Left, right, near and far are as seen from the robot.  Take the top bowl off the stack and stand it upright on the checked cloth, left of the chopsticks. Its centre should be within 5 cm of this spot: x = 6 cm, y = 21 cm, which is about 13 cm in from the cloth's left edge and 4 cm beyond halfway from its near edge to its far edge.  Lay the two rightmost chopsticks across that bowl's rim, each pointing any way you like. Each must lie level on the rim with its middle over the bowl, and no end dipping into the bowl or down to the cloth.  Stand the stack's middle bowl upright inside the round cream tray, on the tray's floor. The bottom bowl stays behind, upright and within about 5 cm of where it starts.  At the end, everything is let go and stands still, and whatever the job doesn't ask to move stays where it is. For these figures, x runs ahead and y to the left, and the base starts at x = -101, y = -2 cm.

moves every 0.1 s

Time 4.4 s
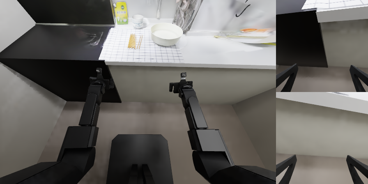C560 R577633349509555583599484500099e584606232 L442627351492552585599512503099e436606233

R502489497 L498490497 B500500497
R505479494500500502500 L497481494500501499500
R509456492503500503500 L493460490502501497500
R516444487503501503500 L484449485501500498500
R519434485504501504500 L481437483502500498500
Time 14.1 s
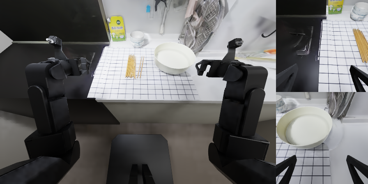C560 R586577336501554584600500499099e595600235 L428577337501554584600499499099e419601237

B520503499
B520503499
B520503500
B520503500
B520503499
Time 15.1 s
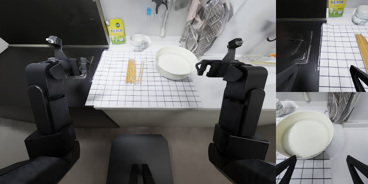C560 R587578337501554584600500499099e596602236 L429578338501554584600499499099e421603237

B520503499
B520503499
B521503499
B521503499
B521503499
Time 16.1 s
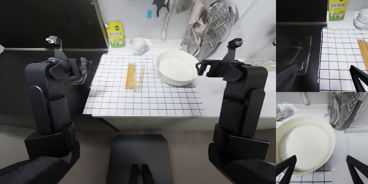C560 R585576332501554584600500499099e594599231 L427576334501554584600499499099e419600233

B520503499
B520503499
B520503499
B515502500
B510502500
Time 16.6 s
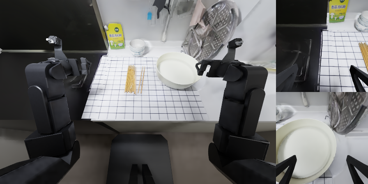C560 R585576336501554584600500499099e595600234 L428576336501554584600499500099e420601235

B506502500
hold
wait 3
B505501500
B510501500
B515501500
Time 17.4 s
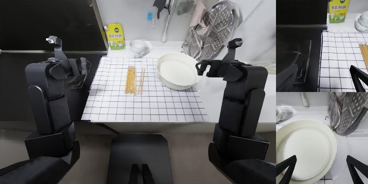C560 R585576334501554584600500499099e595599233 L428576335501554584600499500099e420600234

B518501500
B519501500
B514501500
B510501500
B505501500
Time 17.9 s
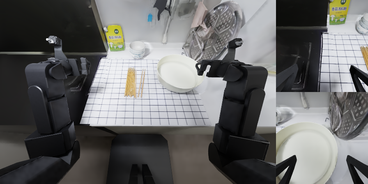C560 R584577333501554584600500499099e594601232 L427577334501554584600499499099e418601234

hold
hold
hold
L507501508500499499460
L515501516499499498460
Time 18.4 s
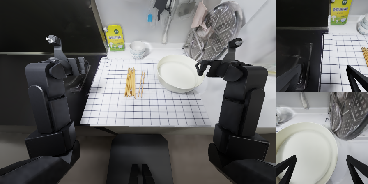C560 R584577333501554584600500499099e594601232 L427576335499554584600500501076e420601236

L531502532498499496460
L543506541496498494468
L552508548495499491484
L554509551495499491495e538493552
L553510552494498492500e537488550
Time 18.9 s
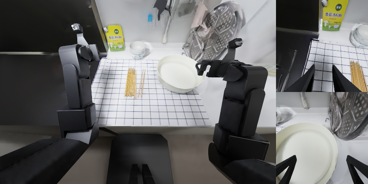C560 R584577333501554584600500499099e594601232 L445577356500558582599490508033e435600257

L554510552494499494500
L555511552494498492500
L555513551493498492500
L555516550493499493500
L554517550493499495500e528469541
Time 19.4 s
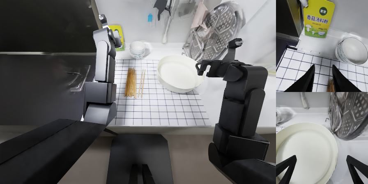C560 R584577333501554584600500499099e594601232 L467578381502562578596478515033e453590278

L551520544493499495500e522468537
L547520540493500496500
L537519528493500496500
L532517519494501497500
L515514508496500498500e501489510
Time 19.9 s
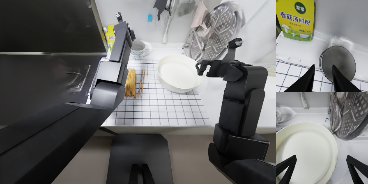C560 R584577333501554584600500499099e594601232 L483583397505567574594472519033e461578291

L508514501497500499500e493495505
L503508500
L499506500
L501505499
L502504499
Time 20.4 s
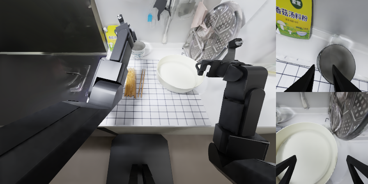C560 R584577333501554584600500499099e594601232 L484585397504567574594473519033e460577292

L502504499
L502504499
L502504499
L501503500
hold
hold
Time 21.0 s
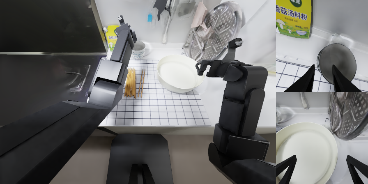C560 R584577333501554584600500499099e594601232 L485586397504568573594473519033e460576293

hold
hold
L498507508
L495515515
L494522516
L493524514498499499500
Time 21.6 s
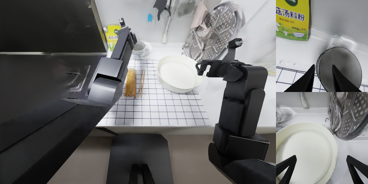C560 R584577333501554584600500499099e594601232 L485591402505567574595473518033e460574294

L497524507e494492506
L499523502e494495504
L497511501
L500503501
L500498501500500500467
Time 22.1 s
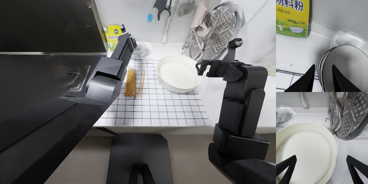C560 R584577333501554584600500499099e594601232 L484599403505568573594473519026e458573296

L500497501500500500467
L500496502501500500481
L500496502501500500494
L500497501500500500494
L500497501500500500494
L500496502
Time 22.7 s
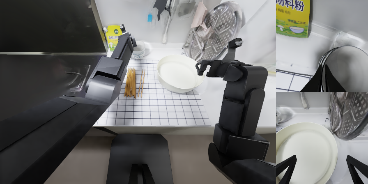C560 R584577333501554584600500499099e594601232 L484599403505569573594473519006e458573296

L500496502
L500497501
L500497501
L500498500
hold
L500489500
L500479501
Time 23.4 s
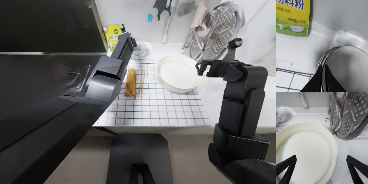C560 R584577333501554584600500499099e594601232 L484598402505570571594473520006e458572296

L500459502
L498445502504500500494
L486452486506500500494
L475468468505500500494e468523482
L464495450503499500494e457539466
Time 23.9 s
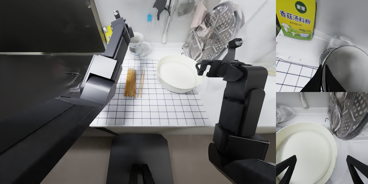C560 R584577333501554584600500499099e594601232 L479582394506570572594472520006e451575293

L460510443
L462507441503501501494
L465500441505501500494
L464499441505500500494
L462502440504500500494
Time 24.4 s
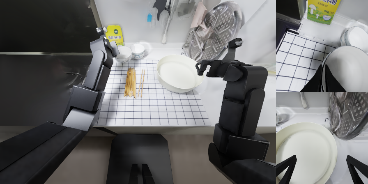C560 R584577333501554584600500499099e594601232 L460589366505570572595473519006e432592271

L462508444
L465513449
L473521458
L477526464
L483525473
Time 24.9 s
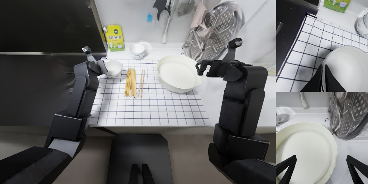C560 R584577333501554584600500499099e594601232 L446600346505568573595473519006e421599247

L486519479
L493507490
L495500495
L497497498
L498497498
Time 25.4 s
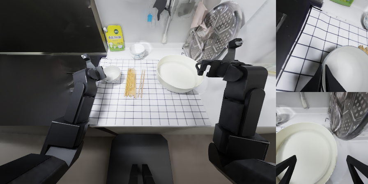C560 R584577333501554584600500499099e594601232 L444604343505569572595473519006e419601241

L497496498
L498498497
L499499498
hold
hold
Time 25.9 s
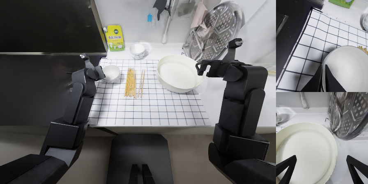C560 R584577333501554584600500499099e594601232 L444603342505568573594473519006e419601240

hold
L500507499
L500514499
L500517499
L500516500
L499512500
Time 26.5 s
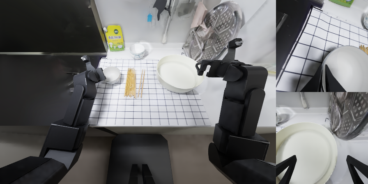C560 R584577333501554584600500499099e594601232 L444606342505567574595473518006e419601239

L499508500
L500507500498499499528
L500507501498499499528
L500507501498500500523
L501507500498500500505
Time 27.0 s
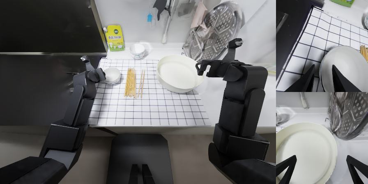C560 R584577333501554584600500499099e594601232 L443606342505567574595473518033e419601238

L501507500
L501505500
L502503500
L502502500
hold
